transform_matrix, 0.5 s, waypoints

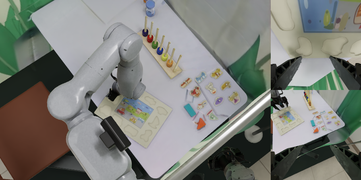R 387 -242 181, 21 53 -82, 93 -37 0, 78. L 209 284 12, -15 41 -90, -94 -34 0, 78. Camera 15 -169 1780, 15 21 -97, 81 -59 0
right matrix: 0.309 0.927 0.212 0.387 0.761 -0.375 0.530 -0.242 0.571 -0.002 -0.821 0.181; gripper: 0.078
left matrix: 0.307 -0.939 -0.152 0.209 -0.847 -0.343 0.406 0.284 -0.433 0.004 -0.901 0.012; gripper: 0.078

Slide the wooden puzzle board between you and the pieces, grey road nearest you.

right matrix: 0.308 0.928 0.211 0.387 0.762 -0.373 0.530 -0.242 0.571 -0.002 -0.821 0.181
left matrix: 0.279 -0.951 -0.129 0.220 -0.861 -0.308 0.405 0.271 -0.425 -0.002 -0.905 0.012
